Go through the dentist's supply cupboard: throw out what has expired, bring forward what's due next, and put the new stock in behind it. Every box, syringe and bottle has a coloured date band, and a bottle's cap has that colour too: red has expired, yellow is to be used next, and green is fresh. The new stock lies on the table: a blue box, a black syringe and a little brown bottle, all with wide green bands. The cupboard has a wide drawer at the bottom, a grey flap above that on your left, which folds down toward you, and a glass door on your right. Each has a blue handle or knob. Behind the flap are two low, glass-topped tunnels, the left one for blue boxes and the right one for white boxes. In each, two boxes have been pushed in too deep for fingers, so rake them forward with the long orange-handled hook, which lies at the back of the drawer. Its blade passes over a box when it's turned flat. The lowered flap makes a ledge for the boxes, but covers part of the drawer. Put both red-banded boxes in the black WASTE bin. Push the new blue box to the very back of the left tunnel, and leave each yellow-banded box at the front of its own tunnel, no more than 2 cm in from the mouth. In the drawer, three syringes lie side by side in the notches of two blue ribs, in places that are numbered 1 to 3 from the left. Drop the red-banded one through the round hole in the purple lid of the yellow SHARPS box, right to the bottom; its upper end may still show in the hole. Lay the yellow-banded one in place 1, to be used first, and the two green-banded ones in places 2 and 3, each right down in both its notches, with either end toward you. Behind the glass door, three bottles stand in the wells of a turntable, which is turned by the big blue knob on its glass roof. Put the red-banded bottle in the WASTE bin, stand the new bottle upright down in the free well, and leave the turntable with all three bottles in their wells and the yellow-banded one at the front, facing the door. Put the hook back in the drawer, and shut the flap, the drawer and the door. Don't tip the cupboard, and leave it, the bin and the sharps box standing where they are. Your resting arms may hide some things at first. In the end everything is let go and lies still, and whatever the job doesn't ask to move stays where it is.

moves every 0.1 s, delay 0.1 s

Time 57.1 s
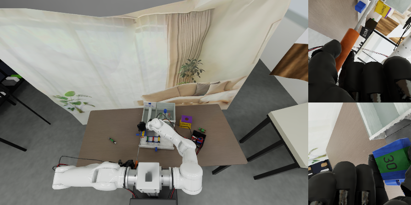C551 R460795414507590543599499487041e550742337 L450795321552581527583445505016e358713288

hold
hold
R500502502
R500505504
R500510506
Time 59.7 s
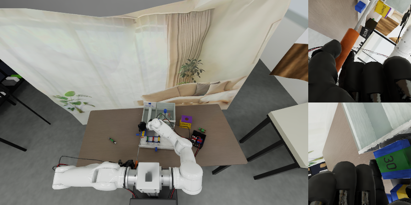C551 R460803419507590544599499488056e545741338 L450795321552581527583445505016e358713288

R513470490501502501500 L501501513501500500490
R530471481502505503496 L502503529503500499490
R543475474503506504500 L503504541504500499490
R556484471503506504495 L502504544505500500490
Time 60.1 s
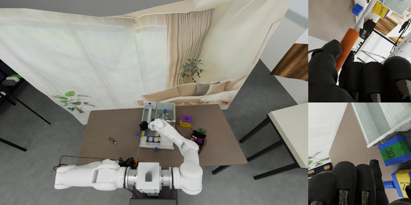C551 R468792413507589546598502483055e557743333 L451796328553580528583444504016e359716289

R560486474503506504500 L501503539504500501490
R565488477502506503500 L500503524503500510490
R567488478502506503500 L500502513503500517490
R567487478503506503494 L502499504503502525490
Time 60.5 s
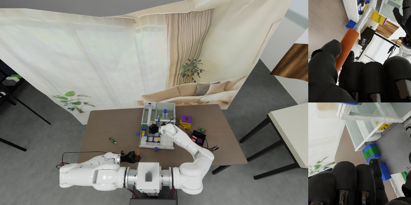C551 R492787403505588548596508475050e580743318 L451799340545584532588452501016e360719292

R565487476503506503494e551469457 L502499502503503532490
R557487476499507504495e542467462 L503495501503503532490
R550488477495508504500 L505495501503502531490
R529488484486512508500 L505496502503502524490
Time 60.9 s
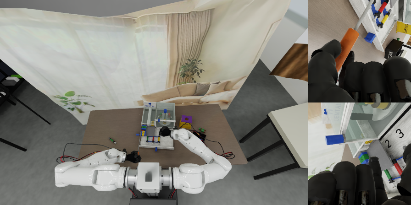C551 R515781393504588548593514466042e597733302 L450801341504594534600497498016e358713293

R513490490478515512500 L507495503503502516490
R501488494476516514500 L504497509502501509490
R498488496475516514500 L505497513
R495488496474515515500 L503498517
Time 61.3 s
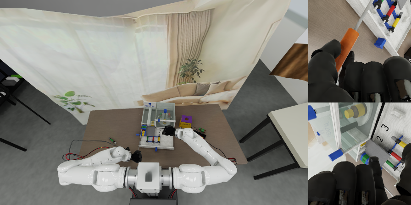C551 R520777388494598518580515442042e600730298 L451800343485592537598518496016e360717295

R496489497474516516500 L501500518
R496489498473517516500 L501500522
R496490497472516515500 L501500525
R497490497473516515500 L502500532e509519509
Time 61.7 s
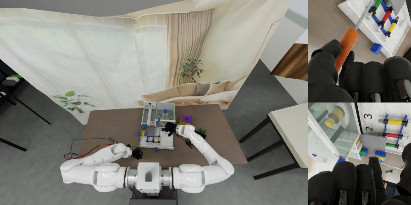C551 R517773386470594482561504421042e598733299 L452800350485592537598518496016e362721298

R497489498474516515500 L502500537e511522512
R497490497474516515500 L502501541
R497490497474516514500 L501501543
R497491497473516515500 L502501545
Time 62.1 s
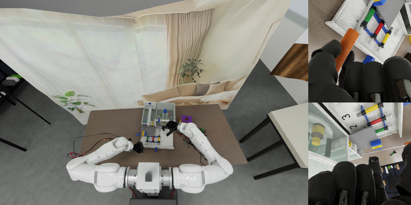C551 R515769384443571459542482411042e597734300 L454800363485592537598518495016e366728304

R497491496472516516500 L502500546
R497492495472516515500 L501500543
R497492495473516514500 L501501541
R497492494473515515500 L501502534
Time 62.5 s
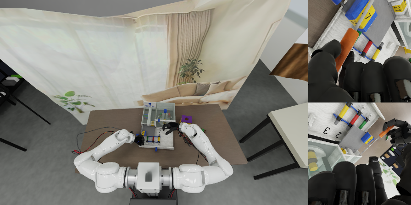C551 R514765382419536454528455415042e597735299 L455800380485592538598518496016e372733313

R497492493473514516500 L501502529
R502491492473509519500 L500502522
R506489490474505522500 L501501518
R512490491475502524493 L501501512
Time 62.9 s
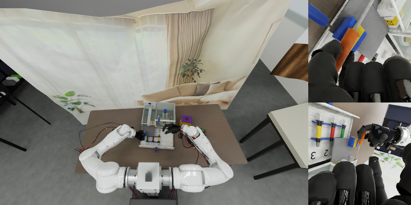C551 R513760379408495461532432434042e596737295 L456800391485591538598518496016e377735319

R513490490476500525493 L500501508
R513490491476499526494 L500501504
R513490490476499526500
R513491490477499526500
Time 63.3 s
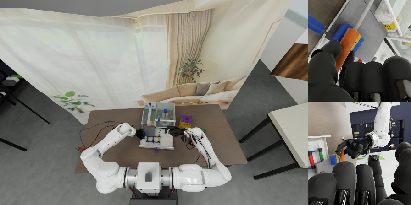C551 R518754374419449470559431459032e594741292 L456800394485591537598518496016e379735321

R512490490477499526500
R509494492483500519500
R506497494489500512500
R503498497495500505500
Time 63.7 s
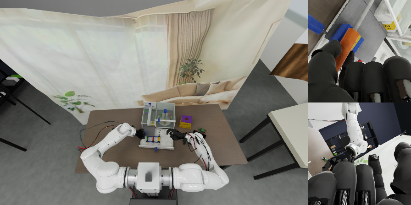C551 R522751371441420488580444476031e591745288 L456800394485591537598518496016e379735321

hold
hold
hold
L499500495500500497490
L499500491500500494490
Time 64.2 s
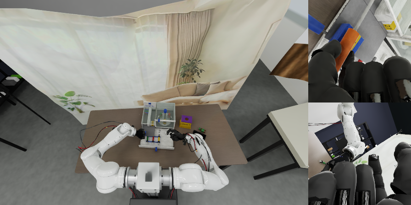C551 R522750370443418490581446478031e590746287 L456800394485592537598517496016e378735320

L498500475500499486490
L498500462499499478490
L495502448498499473490
L495501443497499469490
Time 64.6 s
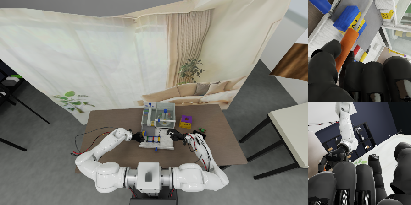C551 R522750370443418490581446478031e590746287 L456800383508592537600493497016e372734311

L494502440497499469490
L493504442497498471490
L492504442497499479490
L493503441497499486490
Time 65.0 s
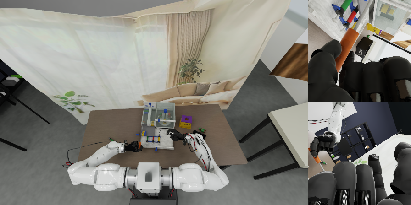C551 R522750370443418490581446478031e590746287 L454799361546582535587451499016e366731296

L495497438497500492490
L497495434497501497490
L497492438497500500490
L498491440496500500490
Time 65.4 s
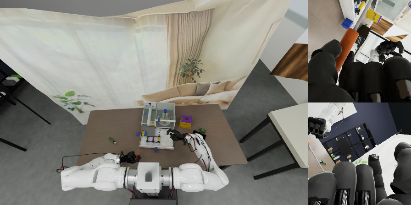C551 R522750370443418490581446478031e590746287 L451798337553578534583444501016e361723288

L499492455497501499490
L500495469
L500497487
L501498494
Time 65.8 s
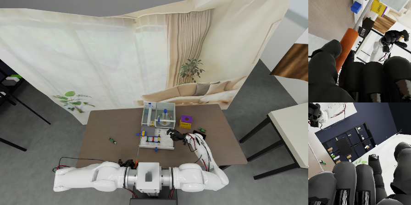C551 R522750370443418490581446478031e590746287 L450796322553579531582443502016e359715286

hold
hold
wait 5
L500503503498500500490
L501506506496499500490
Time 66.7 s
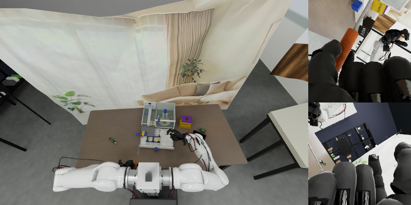C551 R522750370443418490581446478031e590746287 L450795321554579530582443502016e358715286

L502508511497499500490
L502507514498500500490
L501504520
L501502524
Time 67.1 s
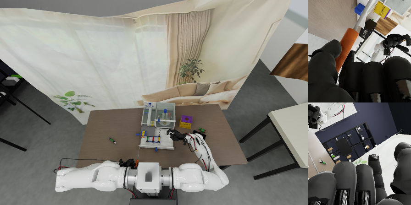C551 R522750370443418490581446478031e590746287 L451798325553580527582443505016e359718286

L501501529
L501500532
L501499535
L501499535
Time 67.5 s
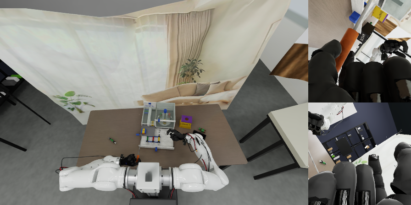C551 R522750370443418490581446478031e590746287 L452799335553580526582444505016e361723288

L501499533
L501499531
L501499529
L501499527
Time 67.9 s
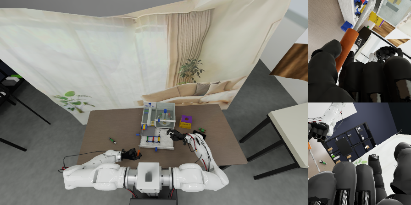C551 R522750370443418490581446478031e590746287 L453799347553580527582444505016e364728291

L501499526
L501499526
L500499520
L500499514
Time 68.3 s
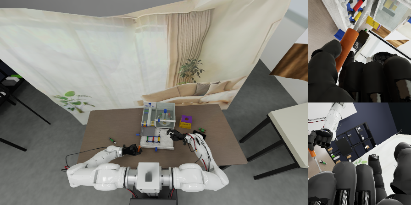C551 R522750370443418490581446478031e590746287 L454799356553580527582444505016e366732294

L499499499
L499498488
L499498484
L500498485
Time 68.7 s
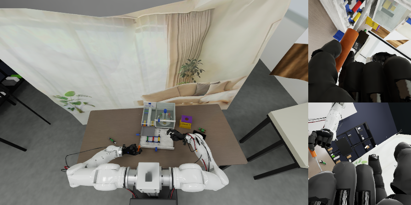C551 R522750370443418490581446478031e590746287 L453798355553580528582444505016e366731294

L500499491
L500500496
hold
hold
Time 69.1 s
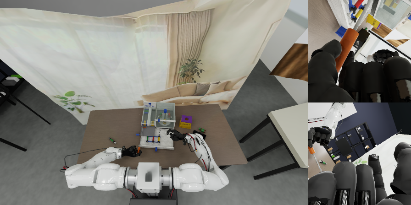C551 R522750370443418490581446478031e590746288 L453798351553580527582444505016e364729292

hold
R489504501500500500495 L500493497
R477507501500500500495 L500487494
R455513501 L511473493504500498490
R439518502 L521461495508500495490
R447514501 L538455500513500492490
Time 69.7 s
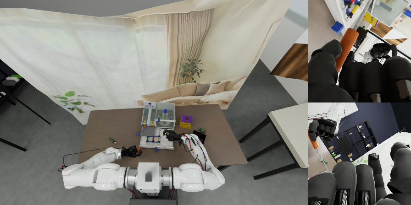C551 R510755372442419490580445477026e586750289 L455791349554578530581442504016e363726291

R465509501 L548455505516499490490
R485504502 L554454507517499488490
R494501500 L553455509518499489490
L551456509518499489490
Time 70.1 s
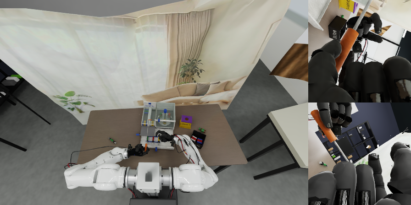C551 R498759372443419490581446478026e578755292 L474774351563562547573432491016e365731292

L549456509517499489490
L537468507512499492490
L525478504508500494490
L511490502504500498490
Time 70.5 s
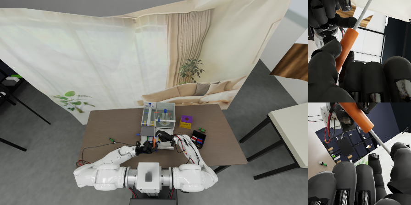C551 R498759372443419490581446478026e578755292 L491759353569543558564426478016e372742295

L504497501e504505497
Le502503496
hold
hold
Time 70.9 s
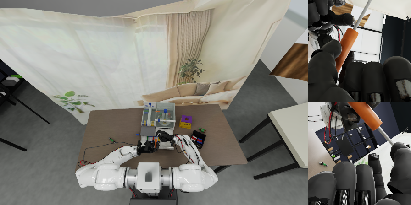C551 R498759372443419490581446478026e578755292 L493758354569541559563426476016e374744295

hold
R499498500
R497495500
R493490499499499501500
R491486498
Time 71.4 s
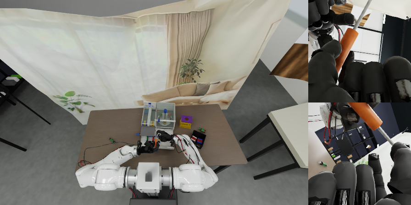C551 R497758372443419490581446478026e578756292 L493758354570541559563426476016e374744295

R490484497500499501495
R490484497500500501495
R493488498
R495492497
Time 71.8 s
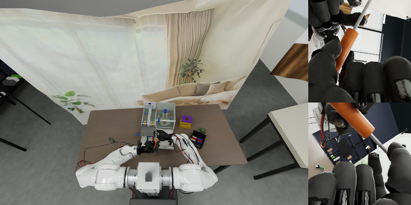C551 R493752372443418490582446479021e578756291 L493758354570541559563426476016e374744295

R498496499499499501480
R500498499499499501480
hold
hold
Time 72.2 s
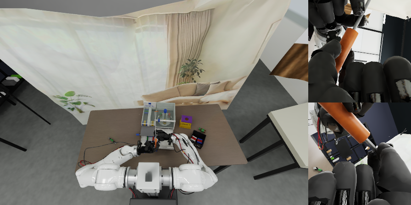C551 R492751371444417490582447479003e578756291 L493758354570541559563426476016e374744295

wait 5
L499500501500500500523
L499500501500500500523
L499500501500500500516
hold
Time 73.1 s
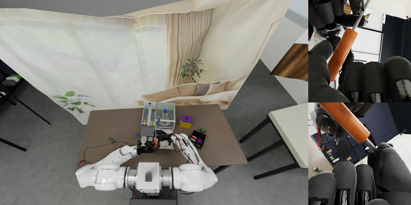C551 R492751371444417490582447480003e578756291 L493757354570541559563426476032e374744295

hold
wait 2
L495497495
L489494490
L476494489496497499500
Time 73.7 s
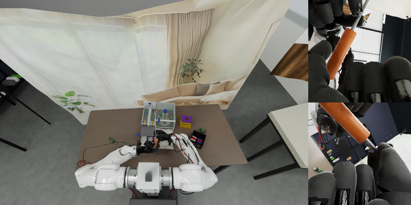C551 R492751371444417490582447480002e578756291 L491757353570541559563427476033e373741294

L464496491492493499500
L452507502484487499500
L445515513478483498500
L442521518476481499500
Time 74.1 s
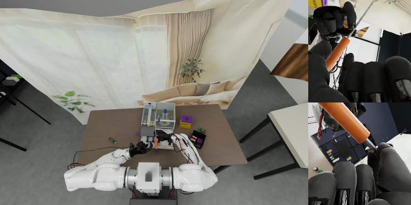C551 R492751371444417490582447480002e578756291 L475757353562549561563423498033e364728289

L443522519477481499500
L449525521476481499500
L454528525476481499500
L470535531476481499500
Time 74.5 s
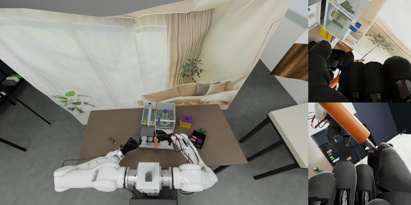C551 R492751371444417490582447480002e578756291 L452766363546569556556429542033e359715287

L483541536476481499500
L492542541476480497500
L493543544476479497500
L495542544476480498500e526552508
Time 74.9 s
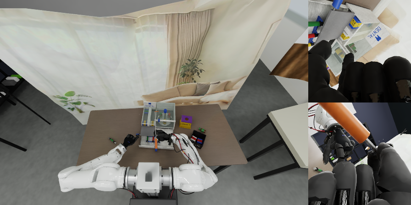C551 R492751371444417490582447480002e578756291 L445784379533586538537451579033e362724288

L495542544477480498500e530550514
L496538539482483498500
L499536532485487498500
L504533518491493499500
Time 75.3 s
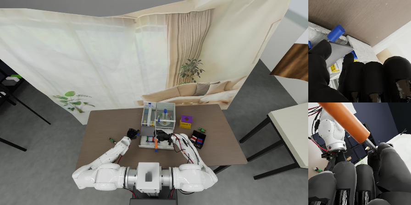C551 R492751371444417490582447480002e578756291 L443801395528594519512477597033e373742293

L507528509497498500500
L506522501
L505515500
L504507500499501500466
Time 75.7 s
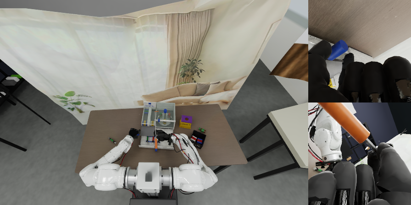C551 R492751371444417490582447480002e578756291 L444810399527595515508482598033e379748297

L503503499499501500466
L501500500500500500486
L501500499500500500486
L501501499500500500486
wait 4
R503501501503501497500 L501495500
R506503502506501493500 L501491501
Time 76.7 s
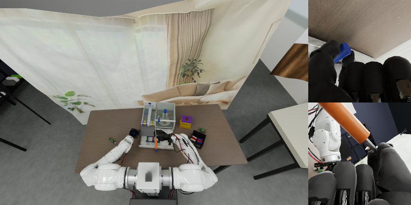C551 R493751371444418490582447479002e579755291 L445812399527595514508483598017e380749297

R515505505513501486500 L501481503
R521506508518501481500 L501472506
R525506510520501478500 L502468511
R524507509520501478500 L502468514
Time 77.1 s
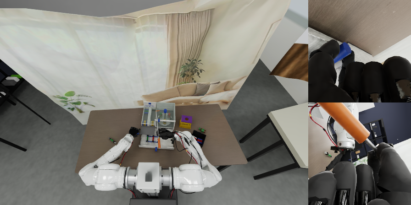C551 R499754373427435477568435467002e584750293 L445805400527595513508484598017e378747298

R522508510521502477500 L502469520
R520509510521502476500 L502468525
R517509510521501477500 L503473528
R515510511521500478500 L503479528
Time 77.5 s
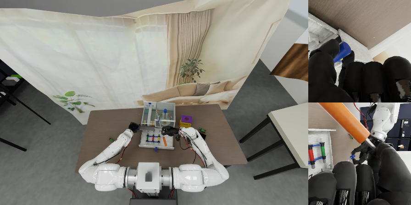C551 R507758377410472466543428445002e593742295 L446794407527595514508483598017e378746303

R513511512521501478500 L503485528
R511512512520501477500 L503490528
R507514511520500477500 L503494525
R504514512520500478500 L502497522
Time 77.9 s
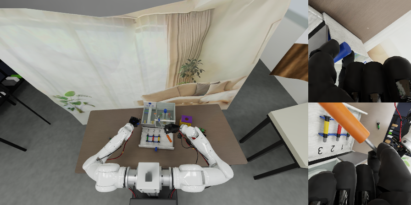C551 R513764382407514465519437425002e597736295 L447788419527595515508482598017e382746310

R502515512520501478500 L502499513
R502516513520501477500 L501500506
R500516512519500477500 L501500502500501500523
R498516513519500478500 L501500500500501500523
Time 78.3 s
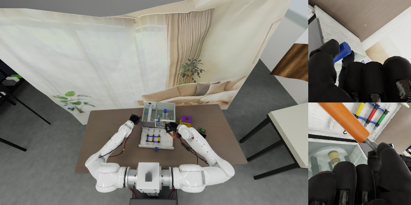C551 R516771388419554477498459409002e598734297 L447787423527595515508482598017e385747314

R493518514520500479500 L501500500500501500516
R489520514520500478500
R487522513519500478500
R486523513518500479500
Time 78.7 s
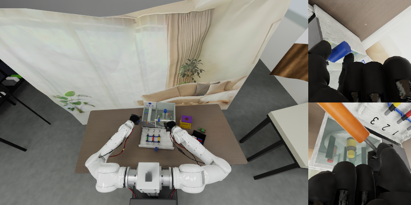C551 R515778396443582499487490401002e595737301 L447787424527595515509482598033e385747314

R487533512518500479500
R488541511519499478500
R488546508516499480500
R488547507514499483500
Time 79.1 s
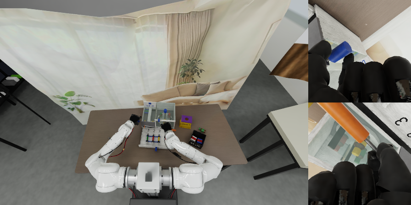C551 R512790402472593525489522403002e587744306 L448787423527595514509482598033e385747314

R488542508508499489500
R487539507503500495500
R490525507
R492517503
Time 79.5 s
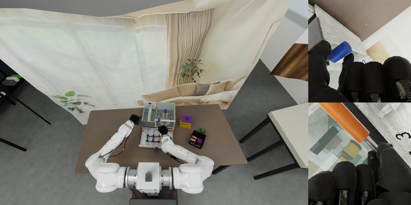C551 R508805406484592535493534406002e577751309 L448787423527595514509482598033e385747314

R496507501
R498503500
hold
hold
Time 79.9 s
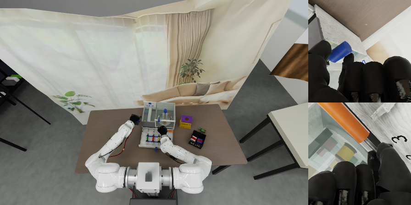C551 R507808407484592535493534406002e574753309 L448787423527595514509482598033e385747314

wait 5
R500504500
R500507500
R500512500
R500516501
R500517500
